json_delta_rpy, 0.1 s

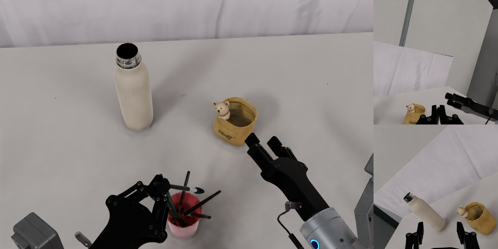R 490 -90 199, 93 37 -7, 23 -72 -65, 54. L 408 69 261, 76 -64 10, -65 -73 21, 4. Camera 168 60 782, 53 -5 -85, -9 -100 0

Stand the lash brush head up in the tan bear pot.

{"right": {"position": {"x": -0.4, "y": 2.7, "z": 6.2}, "rotation": {"roll": 3.6, "pitch": 1.4, "yaw": 0.7}, "grip": 0.71}, "left": {"position": {"x": 11.0, "y": -0.6, "z": 2.2}, "rotation": {"roll": -3.3, "pitch": 1.9, "yaw": 0.9}, "grip": 0.00}}
